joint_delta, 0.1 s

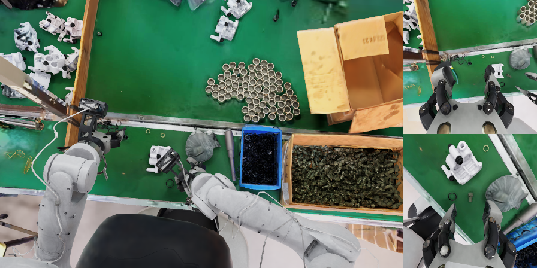R joints -49 -57 13 -112 -52 20 61, 290 21 72, 27 41 -87, 83 -55 -1, 61. L joints 96 -79 -88 -134 80 7 -80, 374 249 195, 61 -3 -79, -5 -100 0, 71. Camera 216 -45 1173, 18 3 -98, 15 -99 0

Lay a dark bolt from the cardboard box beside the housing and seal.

R519565532405530504539542 L500500500500500500500501
